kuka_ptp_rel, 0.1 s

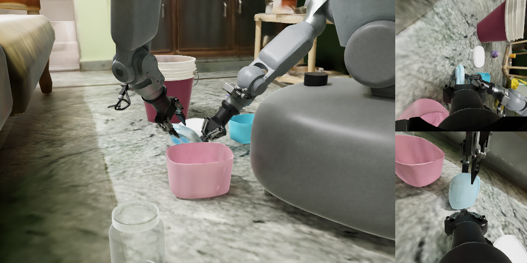R joints -21 77 -65 54 16 -7 -7, 441 113 12, 31 59 -75, 94 -7 34, 0. L joints -8 -46 105 -65 -139 23 25, 431 187 102, 12 -64 -76, 15 -74 66, 45. Camera -342 909 448, 66 -68 -32, -72 -70 0

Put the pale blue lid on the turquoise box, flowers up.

R: PTP_REL {A1 0.61, A2 -2.28, A3 0.14, A4 3.01, A5 0.04, A6 -0.86, A7 -0.18}
L: PTP_REL {A1 -0.01, A2 -0.02, A3 0.04, A4 0.05, A5 0.00, A6 0.00, A7 0.01}
L: GRIP(0.2)
